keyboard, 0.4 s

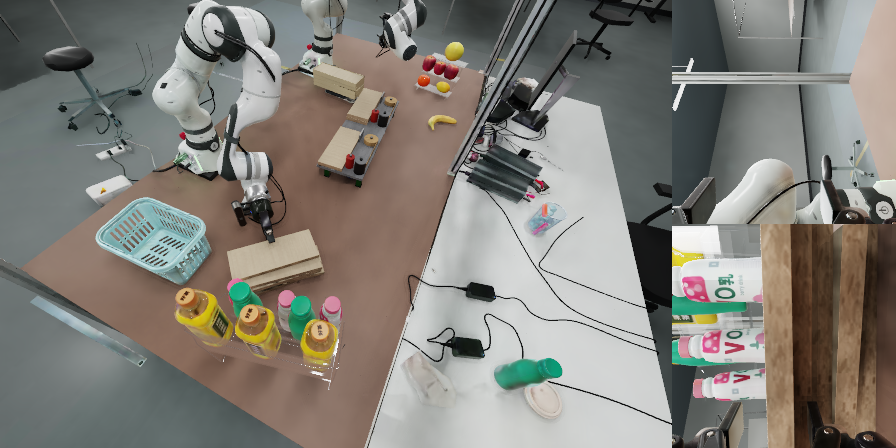R -159 794 487, 38 8 -92, -3 100 7, 48. L 267 522 1656, -28 5 96, 2 100 -4, 74. Camera 874, 6 81 59, 100 -7 0

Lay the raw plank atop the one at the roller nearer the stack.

R> x1
